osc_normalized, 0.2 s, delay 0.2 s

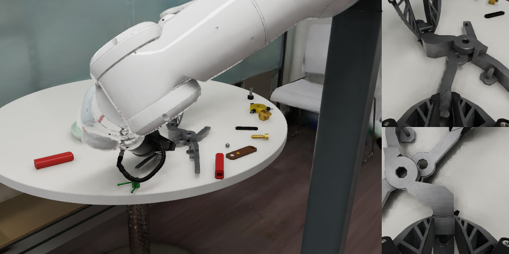R 456 -45 30, -15 22 -96, 82 58 0, 22. L 405 68 17, 13 -80 -58, -99 -16 1, 12. Camera -180 770 465, 53 -75 -39, -82 -58 0

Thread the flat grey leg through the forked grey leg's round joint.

[0.000, 0.000, 0.000, 0.000, 0.000, 0.000, 1.00, -0.017, -0.024, 0.002, 0.004, -0.002, 0.019, 1.00]
